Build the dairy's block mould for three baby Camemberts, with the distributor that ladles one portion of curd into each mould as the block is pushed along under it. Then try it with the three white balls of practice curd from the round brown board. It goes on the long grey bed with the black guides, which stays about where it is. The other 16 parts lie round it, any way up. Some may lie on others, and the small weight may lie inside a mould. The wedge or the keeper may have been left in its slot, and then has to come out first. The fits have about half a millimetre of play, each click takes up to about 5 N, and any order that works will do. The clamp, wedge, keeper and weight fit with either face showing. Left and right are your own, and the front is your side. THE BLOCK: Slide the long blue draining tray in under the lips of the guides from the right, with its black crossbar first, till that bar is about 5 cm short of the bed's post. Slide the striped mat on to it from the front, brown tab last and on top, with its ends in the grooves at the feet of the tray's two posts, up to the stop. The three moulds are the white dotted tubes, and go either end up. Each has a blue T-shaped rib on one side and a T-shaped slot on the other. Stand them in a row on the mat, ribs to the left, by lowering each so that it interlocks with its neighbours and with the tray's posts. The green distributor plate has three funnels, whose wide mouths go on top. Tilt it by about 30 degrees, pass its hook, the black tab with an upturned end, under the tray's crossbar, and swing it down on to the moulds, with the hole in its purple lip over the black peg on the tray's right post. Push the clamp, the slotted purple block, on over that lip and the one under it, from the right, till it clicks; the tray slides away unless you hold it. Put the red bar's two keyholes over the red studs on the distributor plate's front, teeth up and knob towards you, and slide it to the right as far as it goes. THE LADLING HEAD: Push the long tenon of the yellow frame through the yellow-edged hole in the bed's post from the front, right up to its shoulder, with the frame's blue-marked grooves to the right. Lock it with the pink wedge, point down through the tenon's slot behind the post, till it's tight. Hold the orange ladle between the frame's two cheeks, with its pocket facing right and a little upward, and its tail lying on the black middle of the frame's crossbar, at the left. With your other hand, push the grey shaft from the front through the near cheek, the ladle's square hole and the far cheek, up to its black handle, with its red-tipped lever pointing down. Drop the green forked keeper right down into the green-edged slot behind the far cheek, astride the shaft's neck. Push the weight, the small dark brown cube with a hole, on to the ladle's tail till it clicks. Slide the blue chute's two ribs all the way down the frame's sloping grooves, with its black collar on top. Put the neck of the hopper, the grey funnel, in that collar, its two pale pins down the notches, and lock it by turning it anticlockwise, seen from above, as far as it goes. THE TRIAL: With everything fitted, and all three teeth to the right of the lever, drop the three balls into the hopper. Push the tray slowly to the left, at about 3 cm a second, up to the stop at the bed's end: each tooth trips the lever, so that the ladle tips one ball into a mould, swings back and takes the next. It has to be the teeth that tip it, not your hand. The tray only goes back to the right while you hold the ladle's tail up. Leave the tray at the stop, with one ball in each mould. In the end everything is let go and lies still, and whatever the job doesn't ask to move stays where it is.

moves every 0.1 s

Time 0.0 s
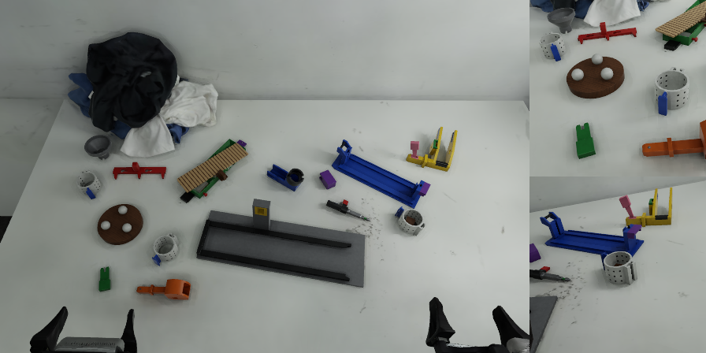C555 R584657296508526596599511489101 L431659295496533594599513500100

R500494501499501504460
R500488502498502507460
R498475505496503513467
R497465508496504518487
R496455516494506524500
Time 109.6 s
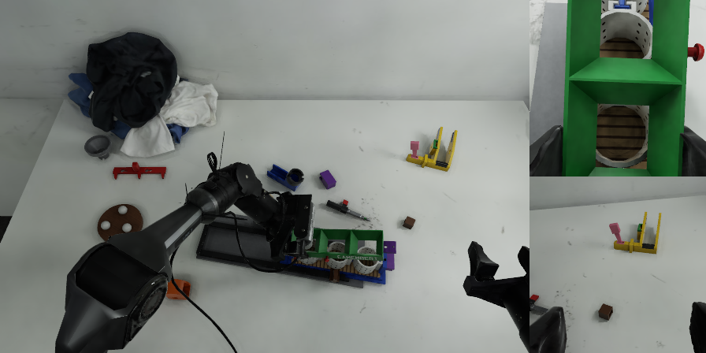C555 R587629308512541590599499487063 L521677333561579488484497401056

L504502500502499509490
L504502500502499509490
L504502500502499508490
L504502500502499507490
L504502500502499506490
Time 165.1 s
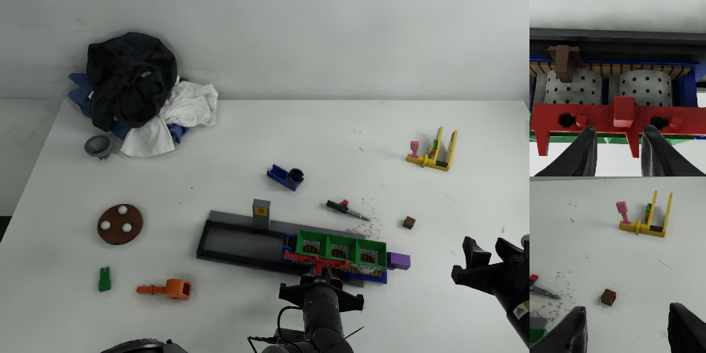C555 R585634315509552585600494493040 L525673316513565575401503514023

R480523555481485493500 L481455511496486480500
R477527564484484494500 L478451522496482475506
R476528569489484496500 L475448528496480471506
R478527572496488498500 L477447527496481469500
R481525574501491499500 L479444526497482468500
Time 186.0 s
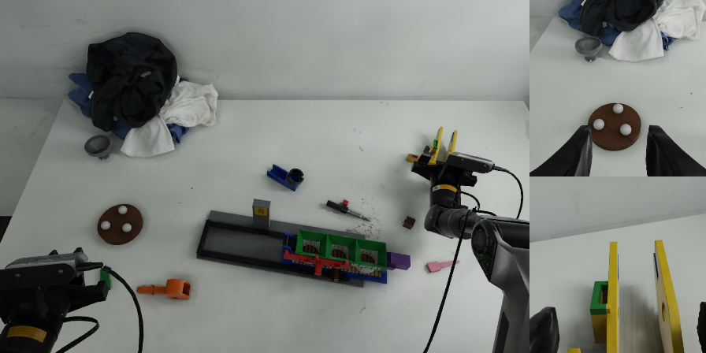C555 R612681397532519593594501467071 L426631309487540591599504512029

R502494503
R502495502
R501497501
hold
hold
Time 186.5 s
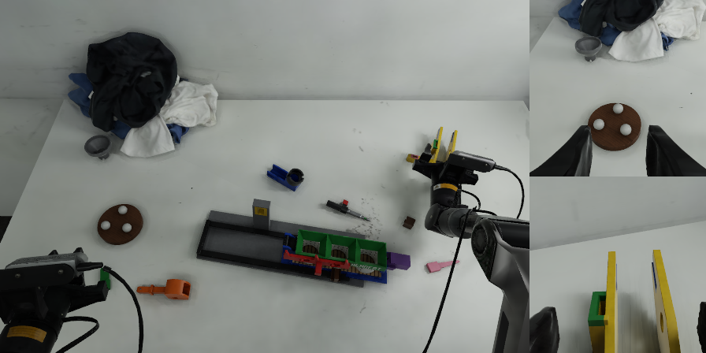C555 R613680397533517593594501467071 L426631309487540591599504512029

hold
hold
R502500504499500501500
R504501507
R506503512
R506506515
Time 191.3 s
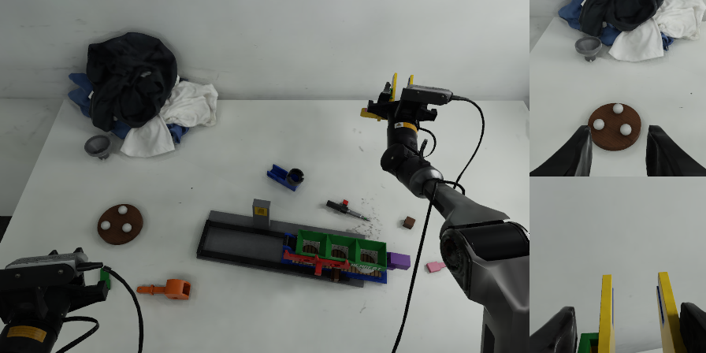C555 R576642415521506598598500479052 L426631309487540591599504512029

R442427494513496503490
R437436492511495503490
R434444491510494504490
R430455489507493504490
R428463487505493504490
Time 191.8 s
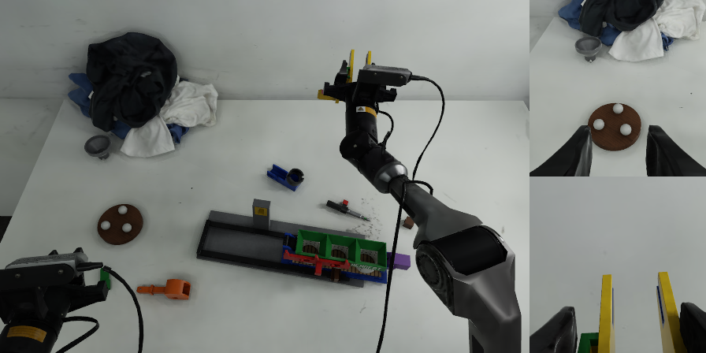C555 R547626413511499599599504489052 L426631309487540591599504512029

R428473486503492503490
R428483485501492503490
R428490482500492503490
R428494480499492503490
R430498478498491502490
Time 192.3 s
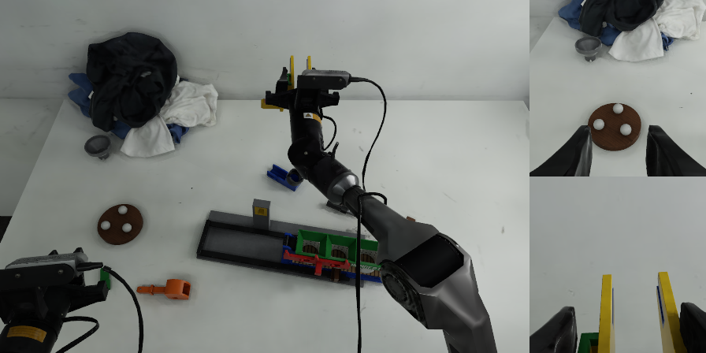C555 R515627406497503600600505503052 L426631309487540591599504512029

R432500477498491501490
R437510478497492500490
R440519479496492500490
R446531483495493499490
R452539487495495498490
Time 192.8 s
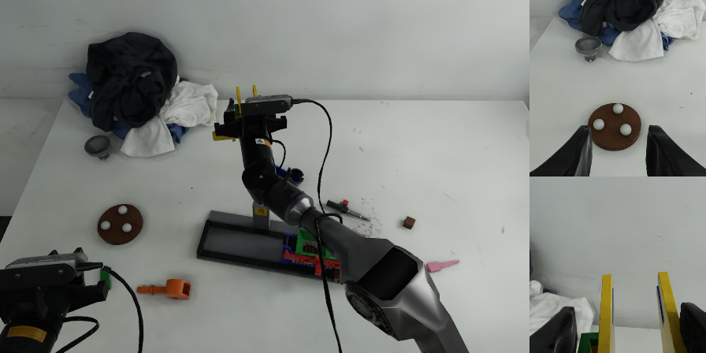C555 R488640397484512598599502516052 L426631309487540591599504512029

R460540492496496498490
R467539496497497499490
R473531499
R476524500501499503490
R483517501502500503490
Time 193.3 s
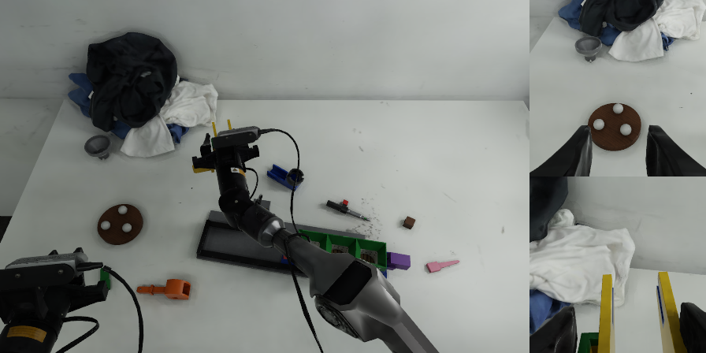C555 R474663395479520596598499521052 L426631309487540591599504512029

R489513501503500503490
R495510502504501503490
R499507502504502504490
R501503503504502505490
R502500503504502505490
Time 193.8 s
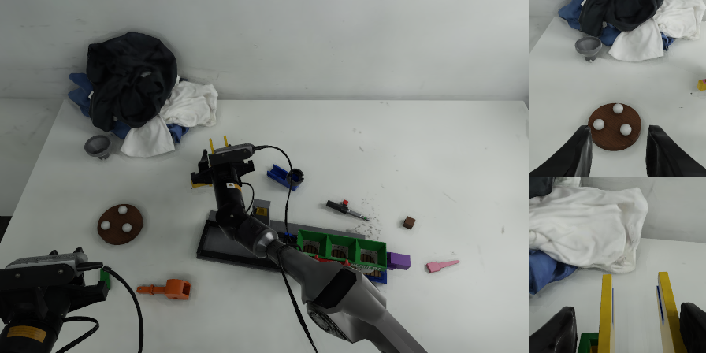C555 R472676394478521595597498523052 L426631309487540591599504512029

R503496503504502504490
R503494504505502504490
R503492504505503504490
R503492504504503504490
R504488504504503504490
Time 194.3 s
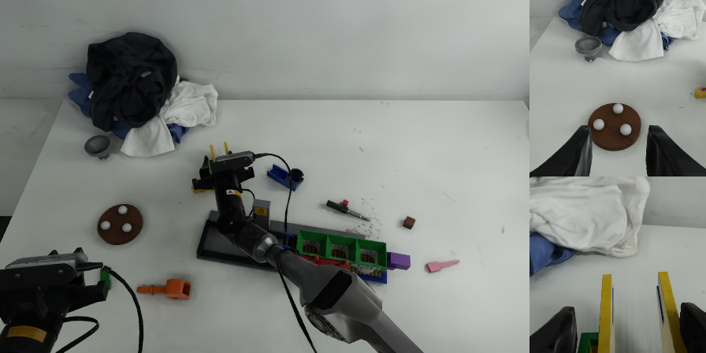C555 R472681394478520595597499523052 L426631309487540591599504512029

R504483504504503504490
R504483503504503504490
R504483503504502503490
R504483503504502503490
R504484503503503503490
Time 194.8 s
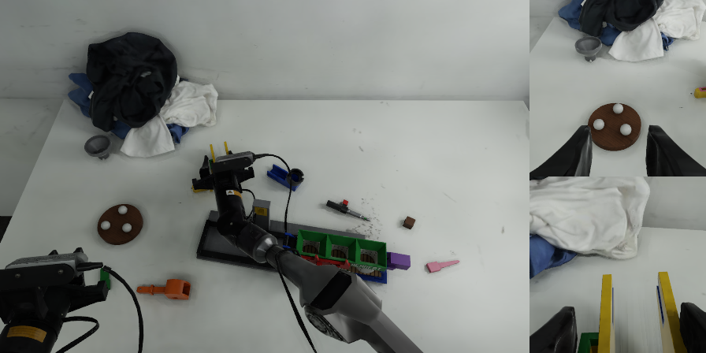C555 R472681394478519596597499522052 L426631309487540591599504512029

R503485503503502503490
R502486503502502502490
R501490502
R500492501
hold
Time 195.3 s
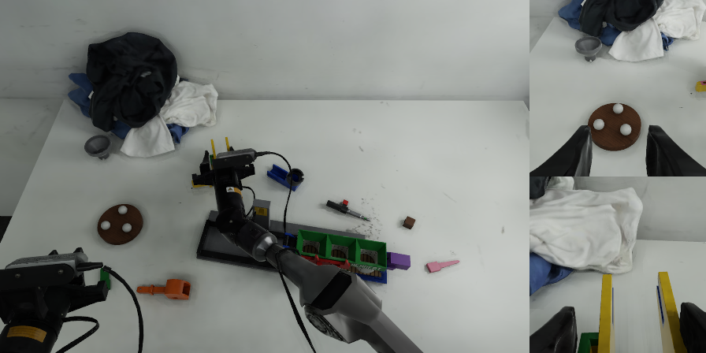C555 R472677395480517596598501520052 L426631309487540591599504512029

hold
hold
hold
hold
R500501500
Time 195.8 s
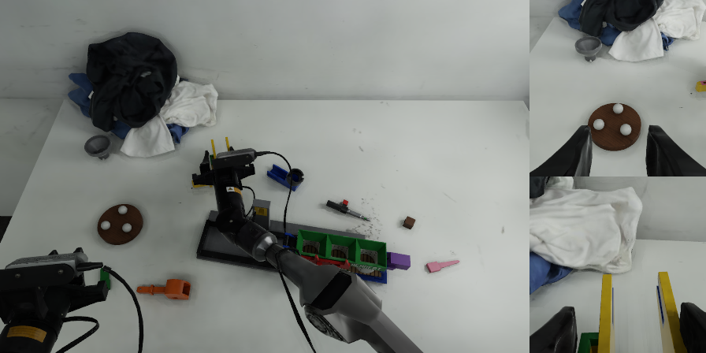C555 R472677395480517596598501520052 L426631309487540591599504512029

R500503499
R500504499
R500506499
R500507499
R500509499
R500511499
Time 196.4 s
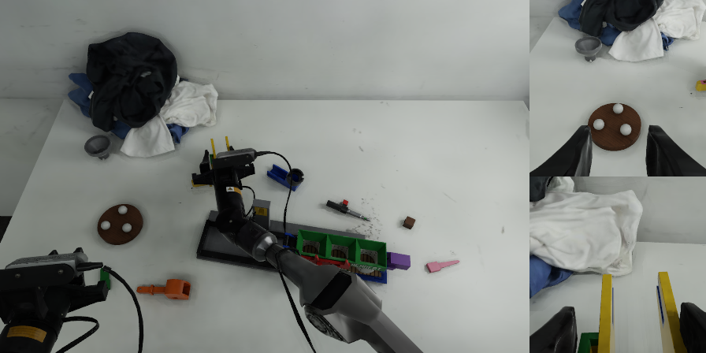C555 R472677395480516597598501520052 L426631309487540591599504512029

R500513498
R500512498
R500512498
R500512498
R500512498
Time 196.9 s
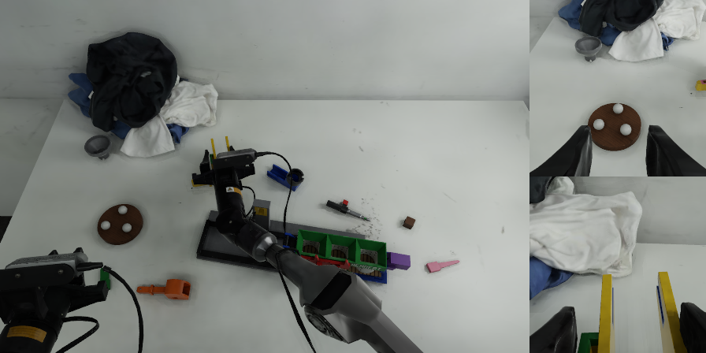C555 R472677395480516597598502520052 L426631309487540591599504512029

R500512498
R500512499
R499510499
R499508499
R499503499
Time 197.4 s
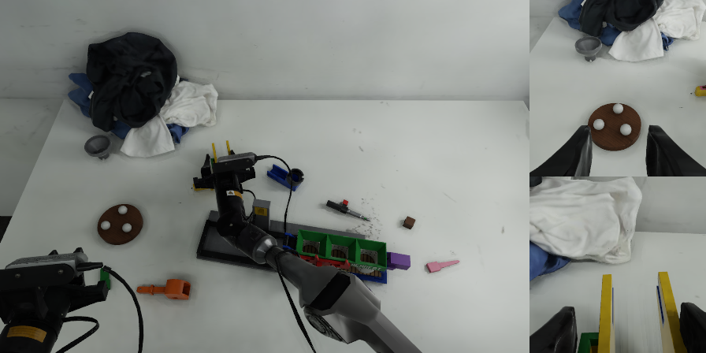C555 R473681395480517596598501520052 L426631309487540591599504512029

R499498500
R500497500
R500497500
R500497500
R500497500
R500498500
R500498500
R500498500
R500498500
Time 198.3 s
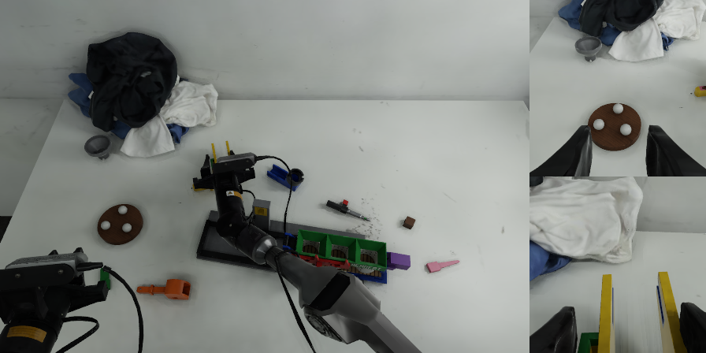C555 R472680395480517596598501520052 L426631309487540591599504512029

R500499500501499500515
R500500500501499500515
R500501500500500500511
R501503501
R501505501
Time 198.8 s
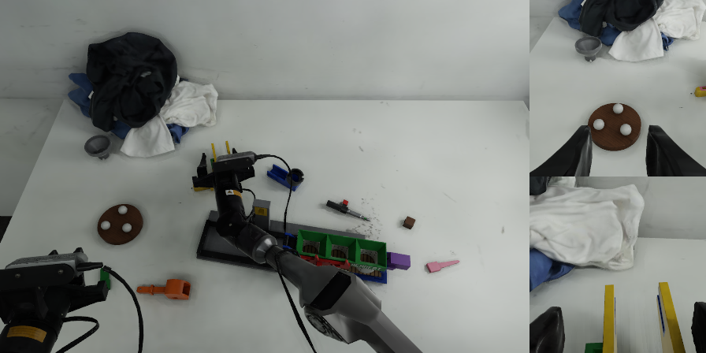C555 R472679395479516597598501521065 L426631309487540591599504512029

R501504500
R500504500
R500505500
R500505500
R500503500
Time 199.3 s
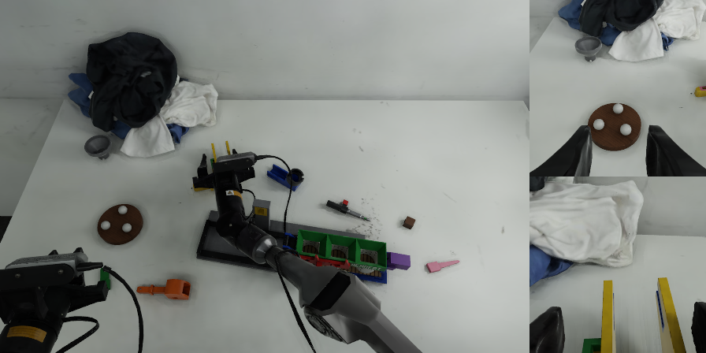C555 R472680395480517596598501521065 L426631309487540591599504512029

hold
hold
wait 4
R501499498
R501497496
R502497493
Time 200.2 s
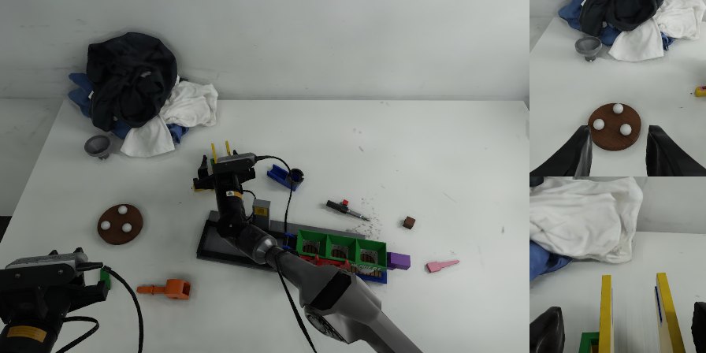C555 R473680394480517596598500521065 L426631309487540591599504512029

R502496491
R502495488
R501494485
R503489481
R504484478502500502500
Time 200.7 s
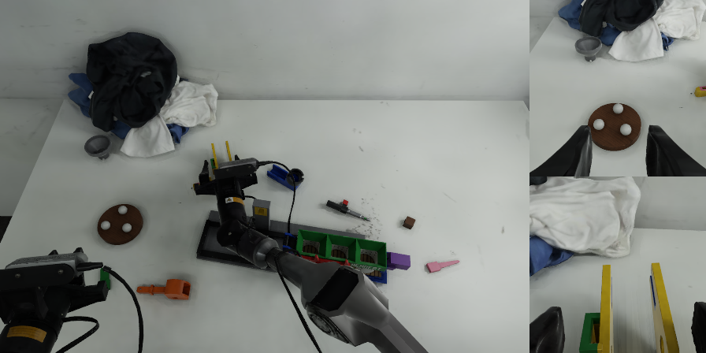C555 R474679389480518596598500520065 L426631309487540591599504512029

R507462486504499505500 L502498508497500499500
R509441497506499508500 L504497515495501497500
R512425505507498509500 L508493529492501495500
R516417509508499509500 L511493539489502494500
R522420511507498509500 L518496554487501493500
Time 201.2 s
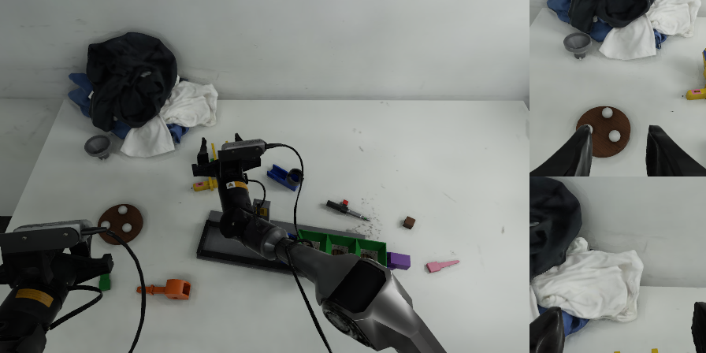C555 R477653388477506597597509522065 L428629319491548587599499511029

R525424511507497508500 L522500564485500493500
R528428509506497507506 L528508568486499493500
R530430508506496507506 L531514567486498495500
R533431504506496506500 L535523564487498496500
R535432502506496505500 L537526561488497498500
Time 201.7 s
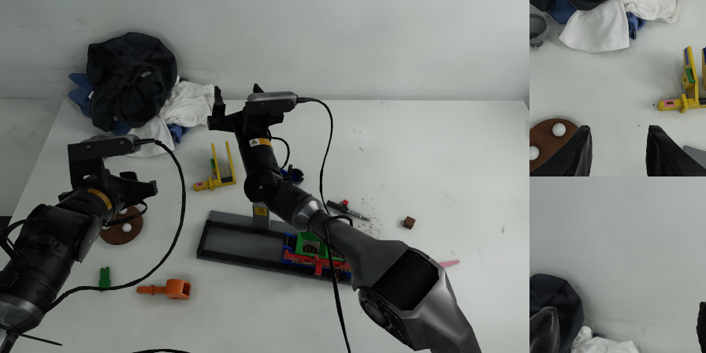C555 R486624392474495596595516526071 L439633344495564577599494512029

R539434499505497503500 L539531556490497499500
R542436496505497502500 L541535552491497499500
R546440492504497501500 L543540547492496500500
R549444489503497500500 L544543544493496501500
R553450484502498499500 L545546539494496502500
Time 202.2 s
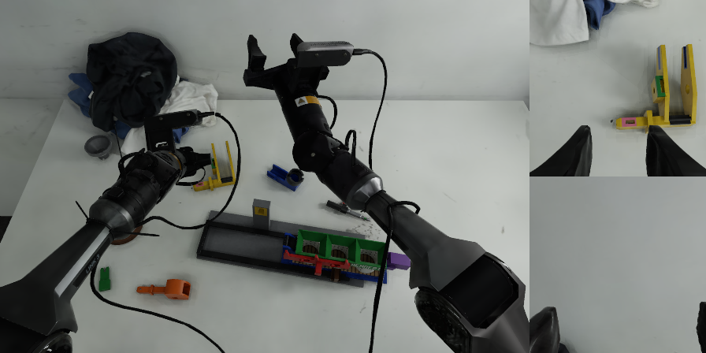C555 R506593390472484595593518531071 L458651368493573568598494517029

R555455479501498498500 L546549535495496502500
R558463473499499496500 L545550529496496502500
R560470468497500495500 L545551525497496502500
R562482462495501494500 L538545518498497503500
R563491458493502493500 L532538513499497503500
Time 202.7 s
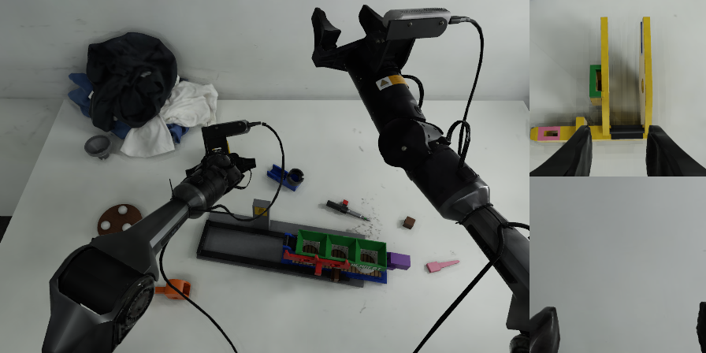C555 R531576377471485595594513531071 L476672379489577563598498520029

R561505454490503493500 L522529510499497503500
R560515452489504493500 L515522509500498502500
R556527450487506493500 L507515508
R553535449486506493500 L502511509
R549543448485507494500 L501505506
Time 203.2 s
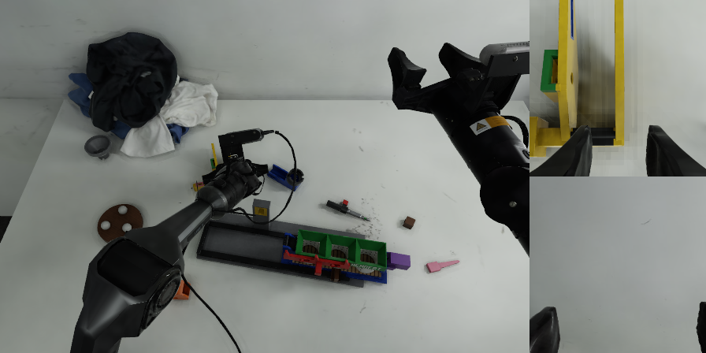C555 R553579358477499597597509523071 L481681382487577562598499521029

R546548448485508494500 L500501504
R543553448485509495500 L500499502
R541556449484510496500 L500498502
R538560450484510496500 L500498501
R536562450484511497500 L500498501
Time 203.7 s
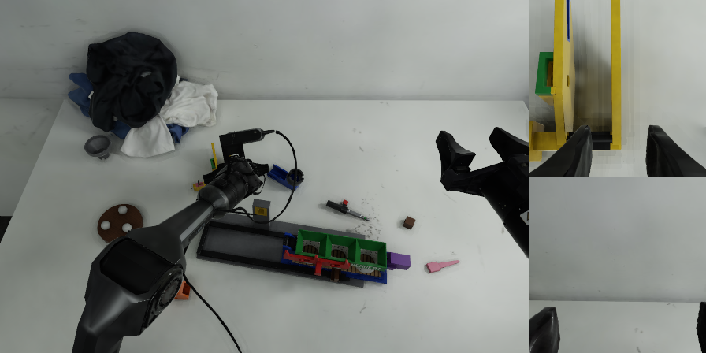C555 R572598334490519598600504509071 L481681383487577563598499521029

R534564450484511497500
R533565450485512498500
R529562455486512498500
R525558459487511499500
R520547468489509500500
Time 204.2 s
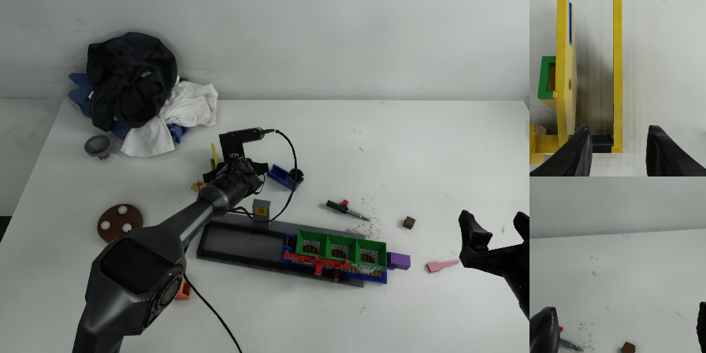C555 R583620315506535593600500494071 L481681383486576563598500522029

R516539475491508500500
R511529482494505500500
R508524487495504500500
R506517492496503500500
R503512495497502501500
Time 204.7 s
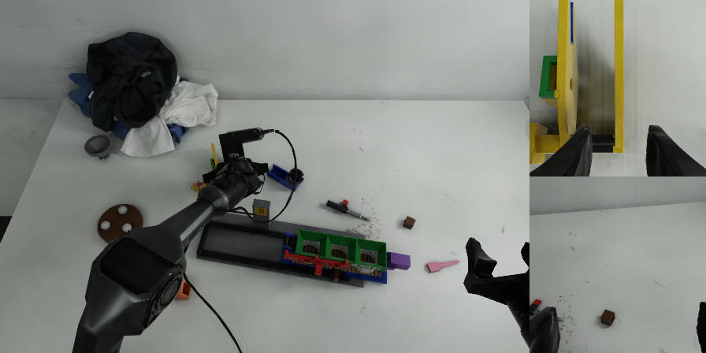C555 R587627309511540591599498488071 L481681383486576563598500522029

R502509497497501501500
R501508498
R501509498
R501508498
R501507498
